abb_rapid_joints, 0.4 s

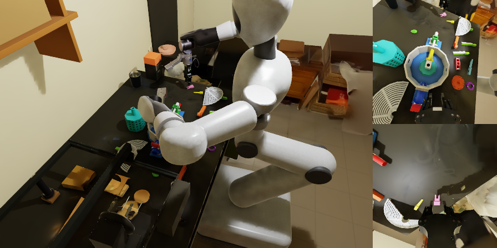R joints 84 63 -104 -74 36 56 51, 434 -426 59, -1 0 -100, 64 -76 0, 34. L joints -97 50 114 -103 -62 44 -36, 369 118 120, -4 -39 -92, -96 -23 14, 31. Camera 44 879 976, 21 -69 -69, -96 -29 0
T_ROB_R: MoveAbsJ [83.8,62.5,-104.0,-74.1,35.9,56.2,51.1], vmax, fine, tool0;
T_ROB_R: g_MoveTo 33.6;
T_ROB_L: MoveAbsJ [-96.8,49.5,114.5,-102.5,-62.2,44.0,-36.3], vmax, fine, tool0;
T_ROB_L: g_MoveTo 30.7;

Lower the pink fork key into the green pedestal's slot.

T_ROB_R: MoveAbsJ [81.8,59.7,-104.0,-71.2,37.0,57.6,49.5], vmax, fine, tool0;
T_ROB_R: g_MoveTo 33.7;
T_ROB_L: g_MoveTo 31.2;
